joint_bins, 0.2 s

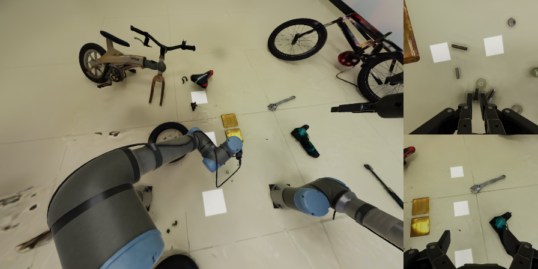R joints -73 -54 -111 -79 82 14, 370 -517 422, 48 -2 -87, 0 -100 2, 87. L joints -141 -114 -108 -48 92 41, 254 -67 19, 0 1 -100, -100 4 0, 17. Camera 105 87 807, 37 -3 -93, -1 -100 3

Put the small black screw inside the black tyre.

128 128 128 128 128 128 255 128 127 128 129 128 128 48
